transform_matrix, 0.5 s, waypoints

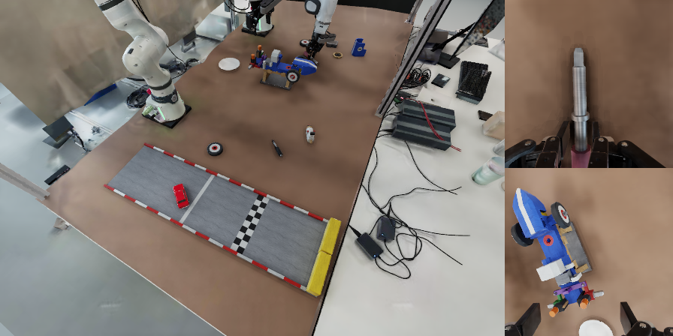R 336 -139 355, 0 23 -97, -28 -94 -22, 88. L 467 329 18, -10 -10 -99, -54 -83 14, 29. Camera 846 -1128 869, -28 48 -83, 87 49 -2
right matrix: 0.960 -0.279 -0.004 0.336 -0.271 -0.935 0.227 -0.139 -0.067 -0.217 -0.974 0.355; gripper: 0.088
left matrix: 0.834 -0.542 -0.103 0.467 -0.551 -0.828 -0.102 0.329 -0.030 0.142 -0.989 0.018; gripper: 0.029

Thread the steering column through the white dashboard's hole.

right matrix: 0.961 -0.277 -0.002 0.336 -0.270 -0.936 0.224 -0.139 -0.064 -0.215 -0.975 0.355
left matrix: 0.830 -0.546 -0.113 0.467 -0.556 -0.824 -0.107 0.328 -0.034 0.152 -0.988 0.019; gripper: 0.000
